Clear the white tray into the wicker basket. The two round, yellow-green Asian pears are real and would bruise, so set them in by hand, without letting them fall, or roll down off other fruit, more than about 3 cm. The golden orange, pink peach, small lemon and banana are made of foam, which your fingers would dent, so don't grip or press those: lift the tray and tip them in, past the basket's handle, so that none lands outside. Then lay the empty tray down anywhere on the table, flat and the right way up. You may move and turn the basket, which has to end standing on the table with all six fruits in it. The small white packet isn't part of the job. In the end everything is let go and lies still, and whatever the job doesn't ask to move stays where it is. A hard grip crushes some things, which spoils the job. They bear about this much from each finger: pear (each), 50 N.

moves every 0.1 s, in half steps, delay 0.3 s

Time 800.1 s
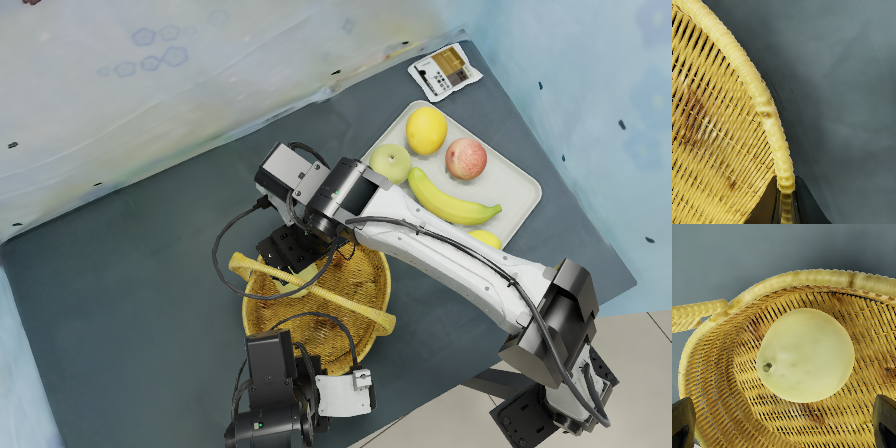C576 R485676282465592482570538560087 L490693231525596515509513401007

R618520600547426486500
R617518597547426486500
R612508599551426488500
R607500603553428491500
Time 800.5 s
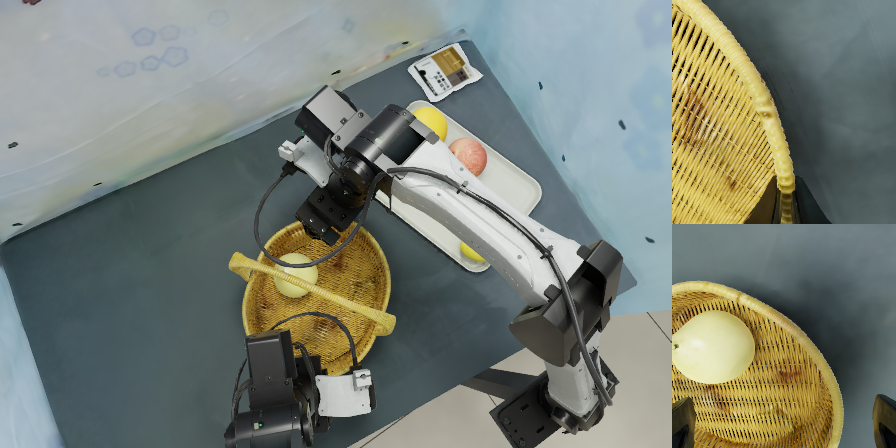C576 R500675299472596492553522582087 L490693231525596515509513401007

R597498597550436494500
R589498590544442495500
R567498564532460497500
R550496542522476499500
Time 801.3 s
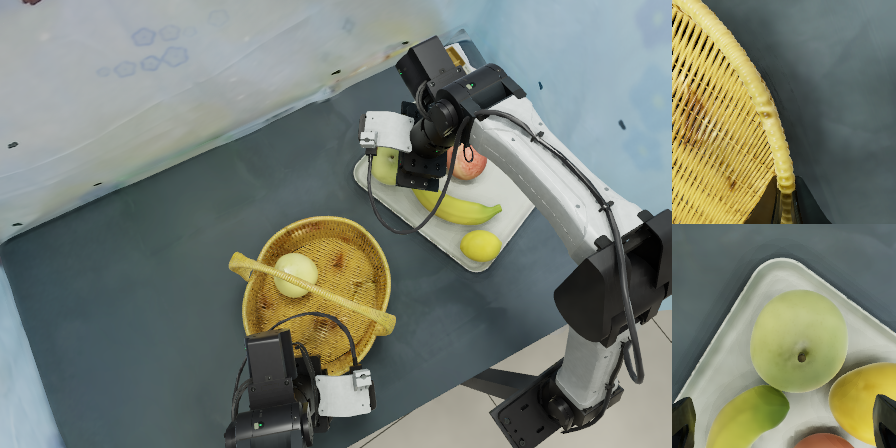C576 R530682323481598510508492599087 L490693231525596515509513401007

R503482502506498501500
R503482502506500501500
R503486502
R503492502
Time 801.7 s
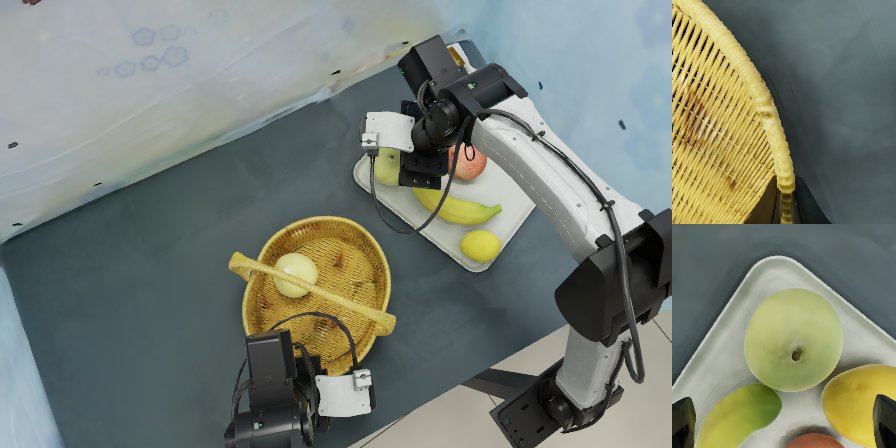C576 R530682324481598510505490599087 L490693231525596515509513401007

hold
R502504501
R502504501
R502504501
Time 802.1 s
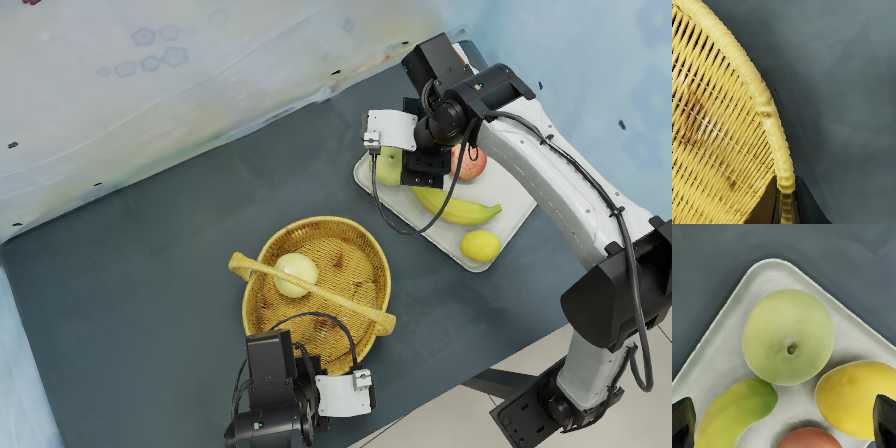C576 R530680324480597513505487599087 L490693231525596515509513401007

R502504501
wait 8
R496510507502500501509
R492516514505500503509
R487538523507500504505
R485556530507500504500
R478584531
R473612531502500501500
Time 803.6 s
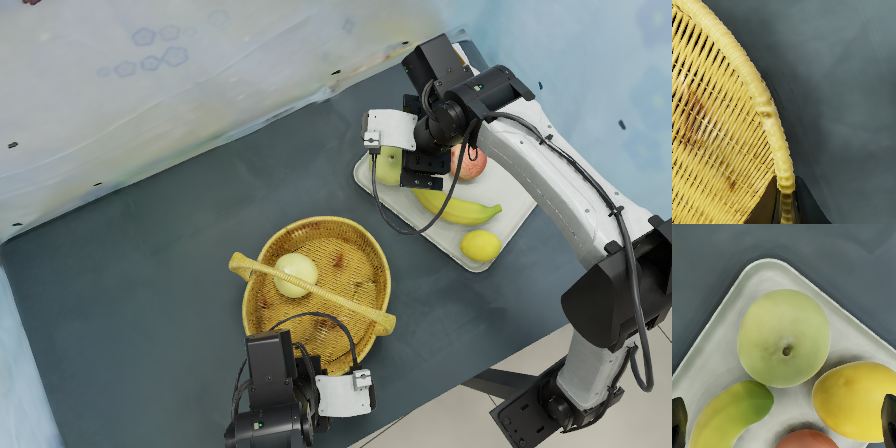C576 R530680324480597514505486599096 L490693231525596515509513401007

R478614518495500497500
R483600506491500495500
R486564501495500497500
R489540498496500500500
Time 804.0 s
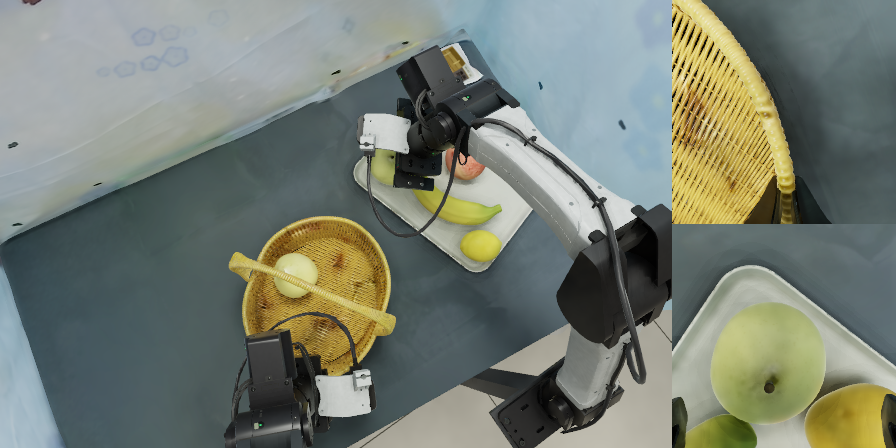C576 R528690328478596517505484598096 L490693231525596515509513401007

R490532497
R492532493494500499500
R491530492494500499500
R492532491494500499500
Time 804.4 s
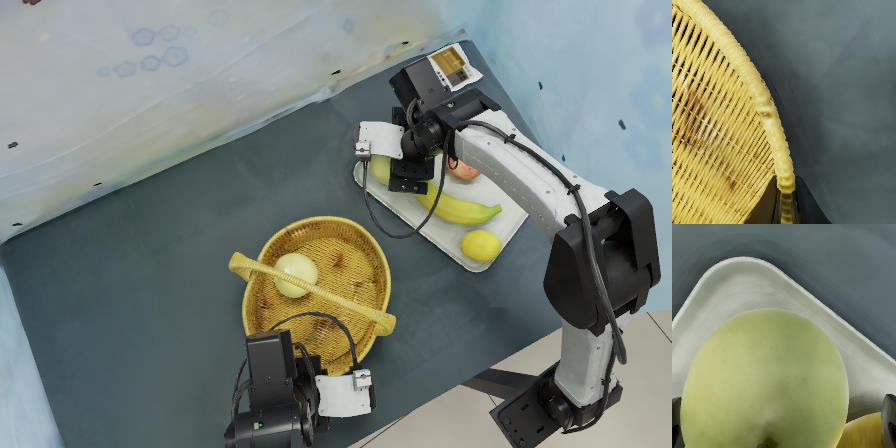C576 R528698329479596516505485599096 L490693231525596515509513401007

R493532492492500498500
R493530492492500498500
R495526493494500499500
R494514494
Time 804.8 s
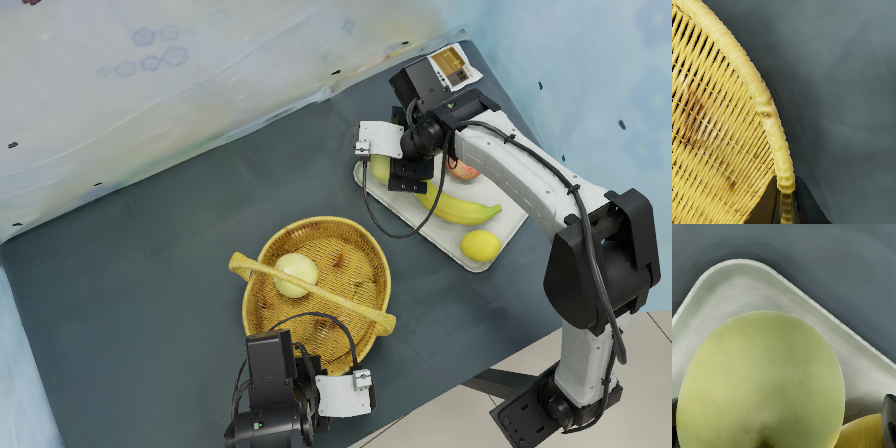C576 R528698329479596516505484599096 L490693231525596515509513401007

R493502496
R493500496
R493500496
R495500497
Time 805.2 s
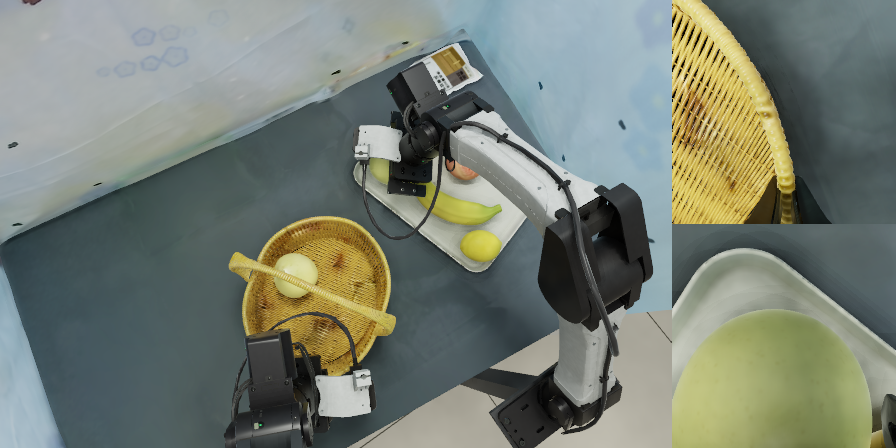C576 R528702329480597514506487599096 L490693231525596515509513401007

R497500498
hold
hold
hold
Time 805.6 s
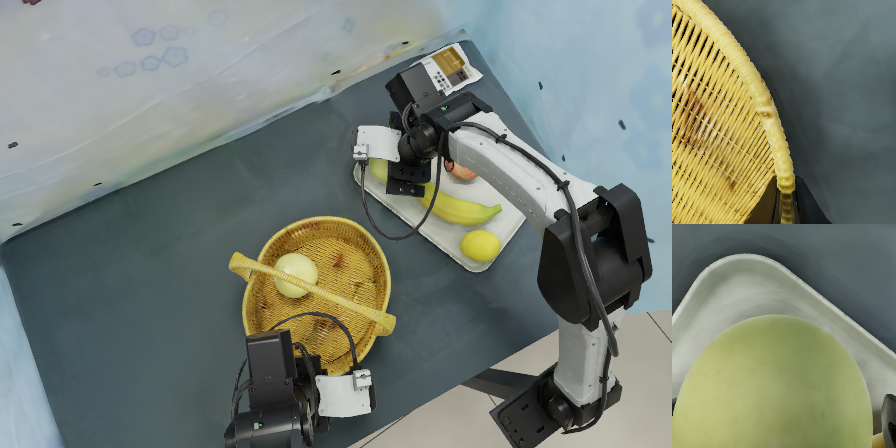C576 R528702328480597514506487599096 L490693231525596515509513401007

R498500499500500500495
R498500499500500500495
R500500500500500500492
R500500500500500500492
R500500500500500500492
R500500500500500500492
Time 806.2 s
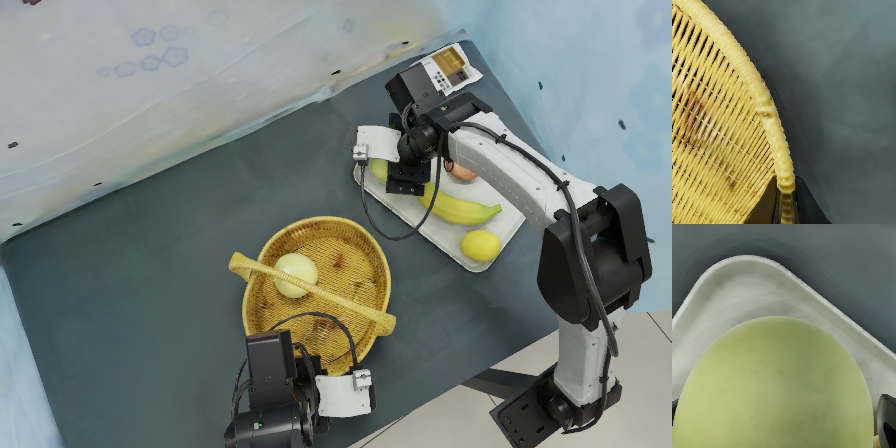C576 R527702328480597514506487599090 L490693231525596515509513401007

R500500500500500500492
R500500500500500500492
R502500501500500500492
R503500502501500498492
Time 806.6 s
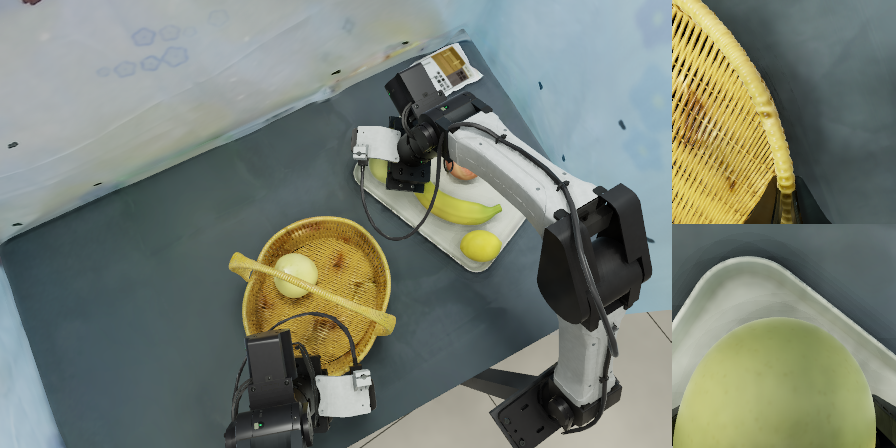C576 R527701328480597514505487599078 L490693231525596515509513401007

R503500502501500498495
R503500502501500498495
R500492504500502500506
R497484505
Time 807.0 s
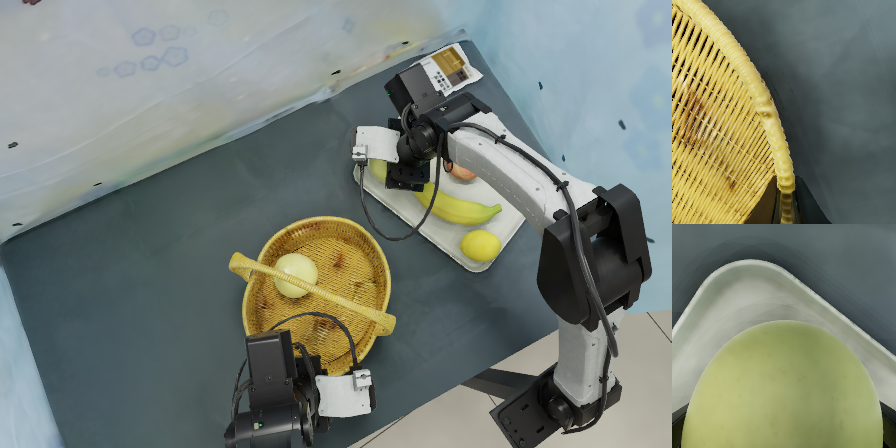C576 R527701328480597514505487599075 L490693231525596515509513401007

R493468508
R490452510
R493420505498502499500
R499392495497500498500
R502364485
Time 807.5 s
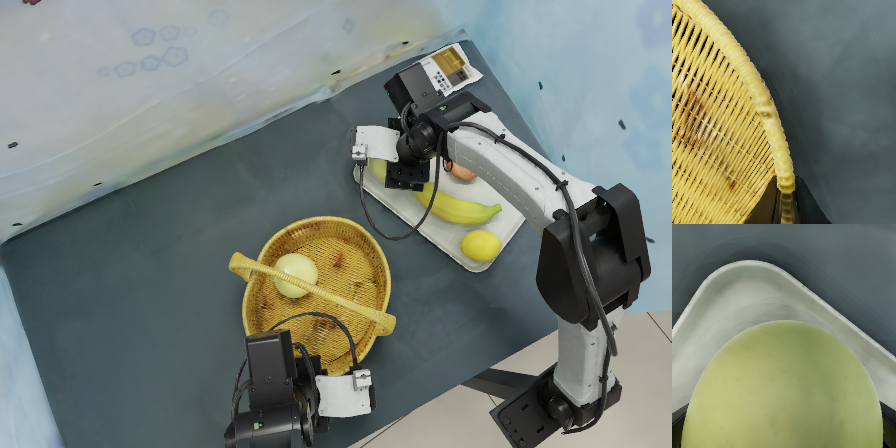C576 R527701328480597513506488599075 L490693231525596515509513401007

R504350477495498497500
R491352451495488497500
R478360430497478498500
R464408387490464497500
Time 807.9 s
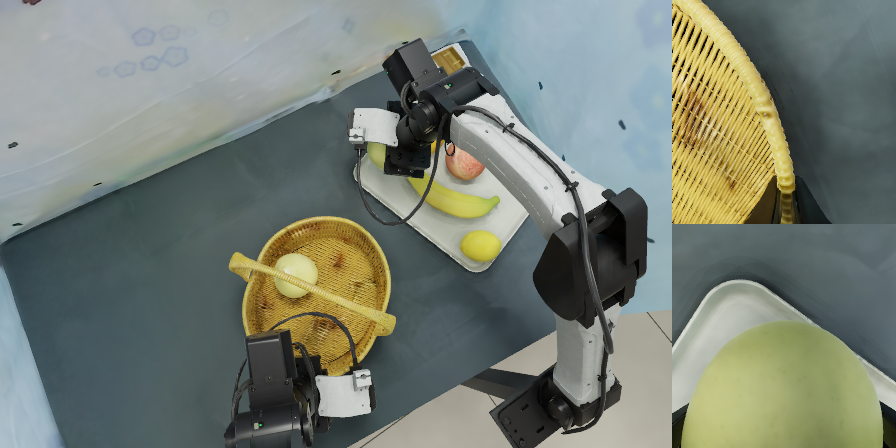C576 R525689331480597513506488599075 L490693231525596515509513401007

R454438356487454495500
R449444339488448497500
R450434333488448500500
R453432353496458507500
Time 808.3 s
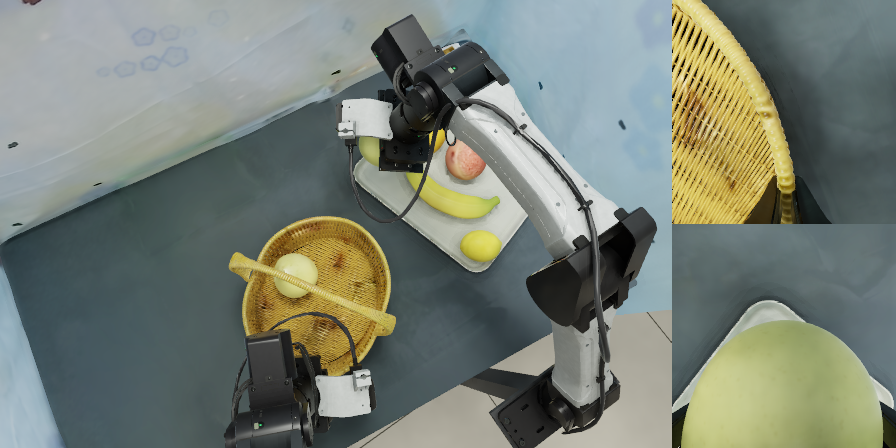C576 R520675323480598510496489599075 L490693231525596515509513401007

R457440374498466511500
R465468399502480513500
R462488425507488516500
R464508442509496517500
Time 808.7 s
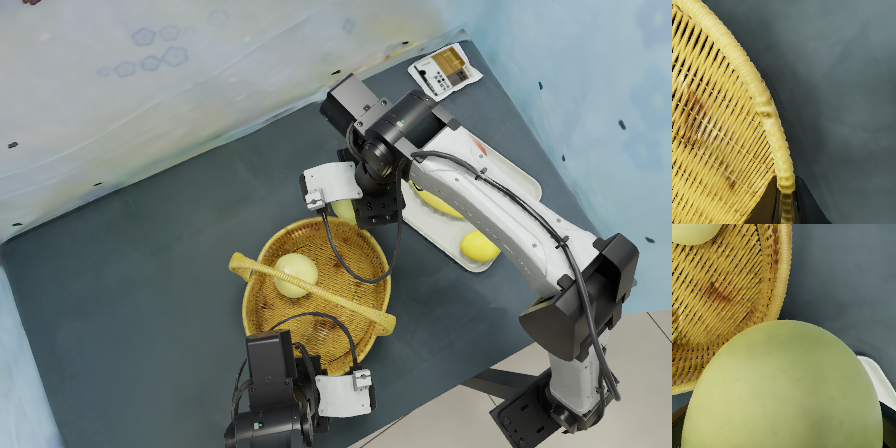C576 R509675300484599497472498596075 L490693231525596515509513401007

R457512455511500520500
R459518467512500523500
R461522475514500524500
R475528488511500520500
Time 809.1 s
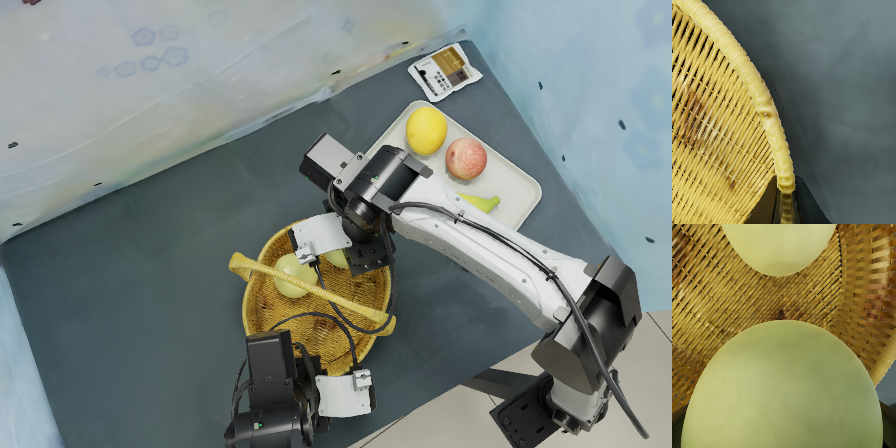C576 R506684286487599492464503593075 L490693231525596515509513401007

R481530496509500517500
R486512504508500514500
R490500506506500510500
R494496503505500507500
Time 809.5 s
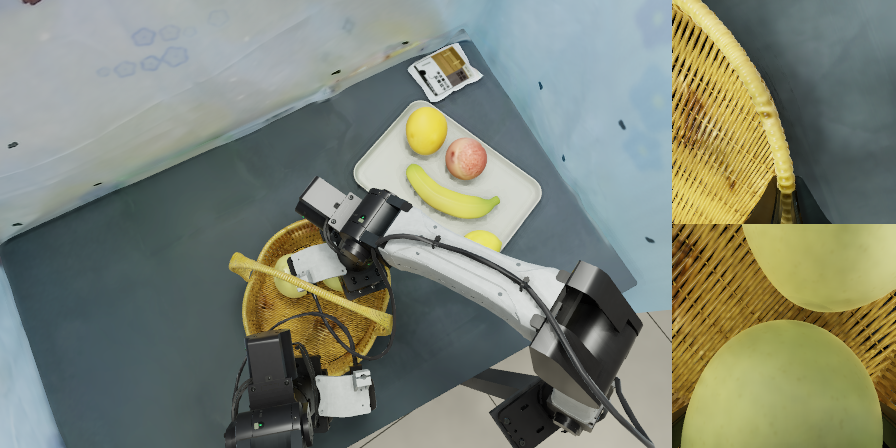C576 R505697279487599491463503593075 L490693231525596515509513401007

R496500502503500506500
R496500502503500506500
R496500502
R496500502
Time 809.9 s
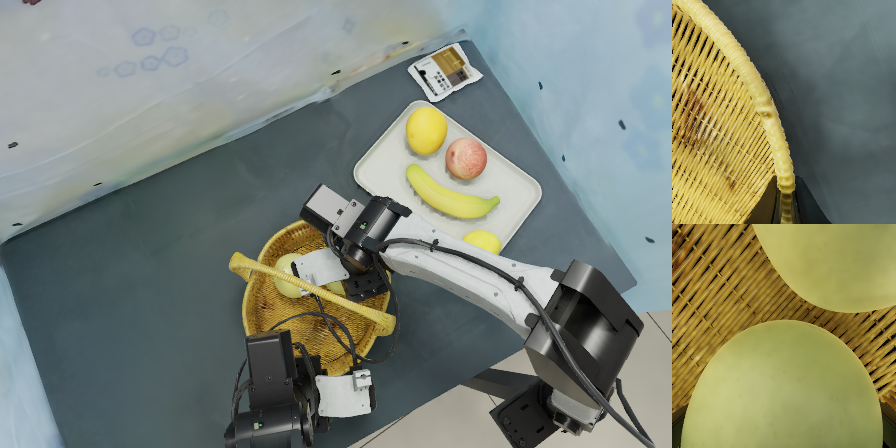C576 R506700278487599492463503593075 L490693231525596515509513401007

R496500502
R496500502
R496500502
R496500502
R496500502
R496500502502500504514 L500500500500500500534
R496500502502500504511 L500500500500500500534
R496496502502500504506 L501500503500500500519
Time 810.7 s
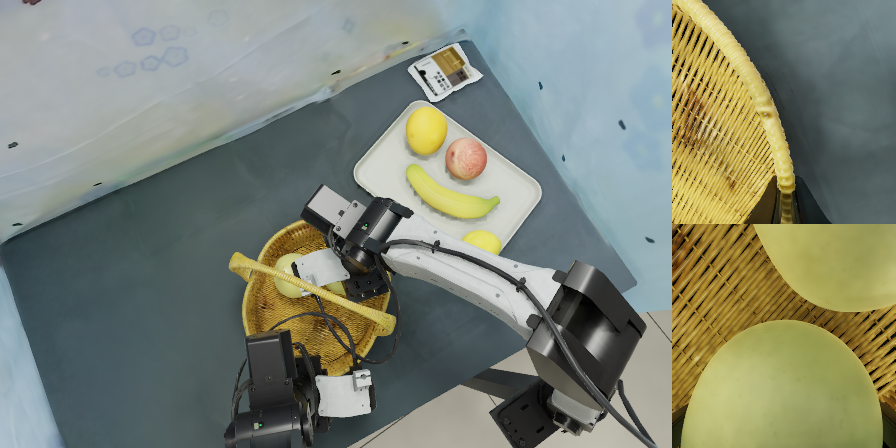C576 R506700278486599492463502593075 L490693231525596515509513401007

R496492502 L499498506
R496492502 L499498506
R496492502 L499498506
R503482499500500500500 L499492495498500499500
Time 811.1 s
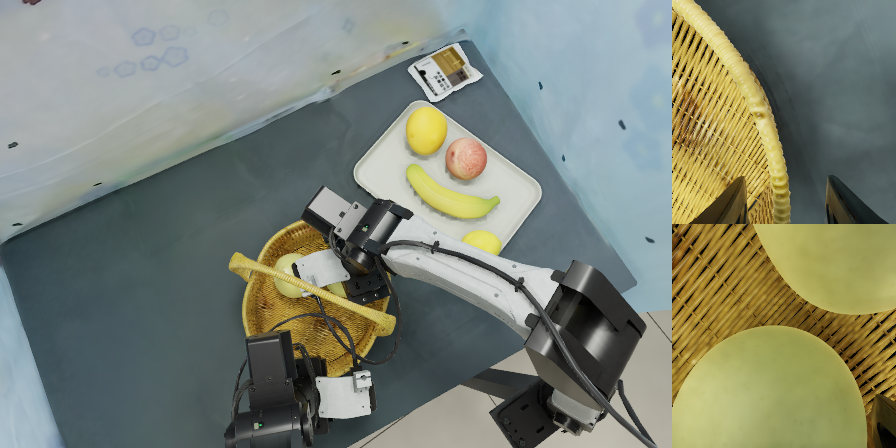C576 R505701278485599492463502593086 L490694231525596514509512401040

R510474494498500496500 L500484484494500499500
R515446490496500495500 L494458478494496494500
R518418489495498493500 L488436477496490491500
R523386500495496493500 L471426483500468479500
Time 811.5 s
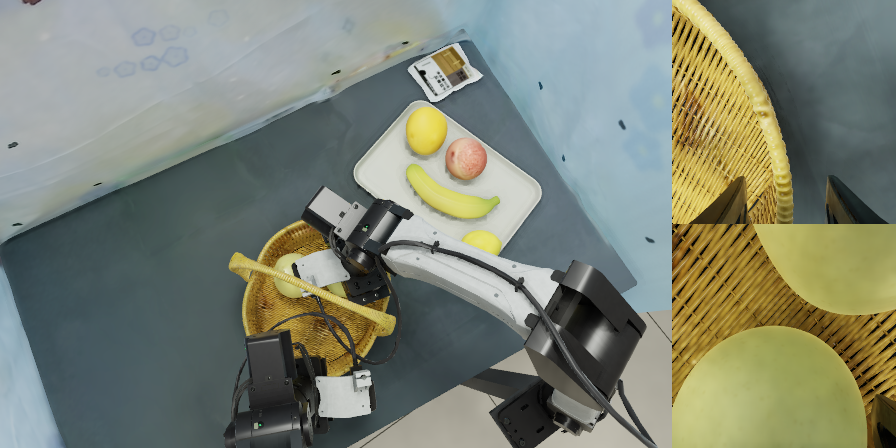C576 R505701278485599492463502593086 L490693231525596514509512401040

R532366509494494494500 L461430487502450469500
R534362541499498502500 L458446485500438461500
R541368565500502504500 L461456487499434458500
R557398577504526514500 L464458491500434456500
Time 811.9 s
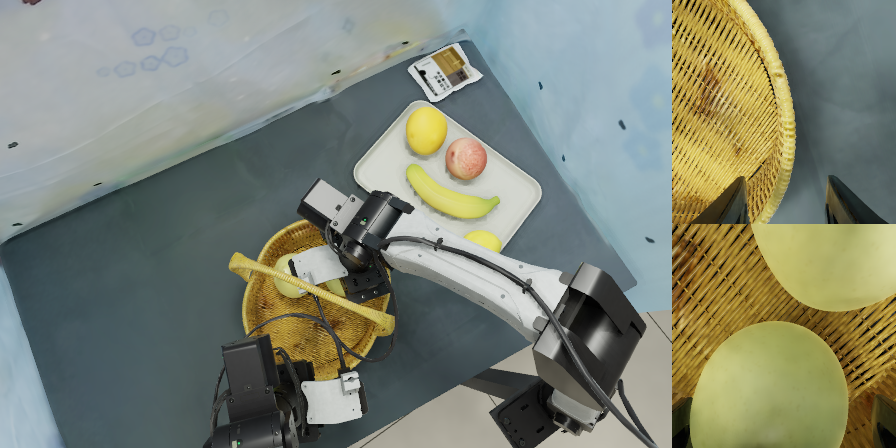C576 R505696279487599491463503593086 L487685230525596515515512402040

R568430571505548524500 L463454492502432457500
R580470537501560526500 L461452496503432458500
R572480523504568533500 L461450496503432458500
R561482519507572536500 L460450498504432456500
